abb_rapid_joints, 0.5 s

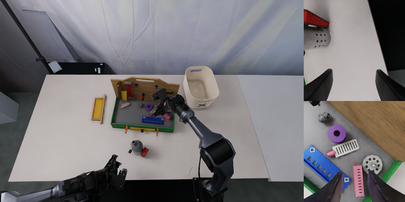R joints 28 110 -84 1 49 -10, 404 -87 152, 34 16 -93, 56 -83 6, 35. L joints -71 51 -22 12 47 32, 85 150 117, 26 -27 -93, -89 30 -34, 61. Camera -7 -1 988, 48 -3 -88, -2 -100 2
T_ROB_R: MoveAbsJ [27.6,109.6,-84.2,1.5,48.6,-9.6], vmax, fine, tool0;
T_ROB_R: g_MoveTo 35.0;
T_ROB_L: MoveAbsJ [-71.3,51.4,-22.2,11.8,47.3,32.4], vmax, fine, tool0;
T_ROB_L: g_MoveTo 61.4;

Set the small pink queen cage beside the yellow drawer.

T_ROB_R: MoveAbsJ [23.6,109.2,-80.5,8.2,48.7,-20.1], vmax, fine, tool0;
T_ROB_R: g_MoveTo 35.7;
T_ROB_L: g_MoveTo 62.3;
